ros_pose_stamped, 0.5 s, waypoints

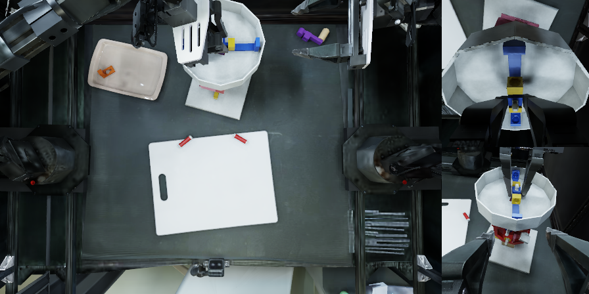R 233 -151 298, 0 94 -34, 99 4 11, 61. L 234 -16 253, 0 -43 -90, 100 0 0, 18. Camera 15 -8 701, 3 -1 -100, 0 -100 1
right_pose: {position: {x: 0.2333, y: -0.1513, z: 0.2976}, orientation: {x: -0.545, y: -0.610, z: -0.429, w: 0.383}}
right_gripper: {position: 0.0612}
left_pose: {position: {x: 0.2340, y: -0.0162, z: 0.2528}, orientation: {x: 0.689, y: 0.691, z: -0.156, w: 0.154}}
left_gripper: {position: 0.0177}

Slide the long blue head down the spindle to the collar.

right_pose: {position: {x: 0.2336, y: -0.1511, z: 0.2986}, orientation: {x: -0.545, y: -0.609, z: -0.429, w: 0.385}}
right_gripper: {position: 0.0616}
left_pose: {position: {x: 0.2320, y: -0.0162, z: 0.2528}, orientation: {x: 0.780, y: 0.586, z: -0.177, w: 0.130}}
left_gripper: {position: 0.0000}
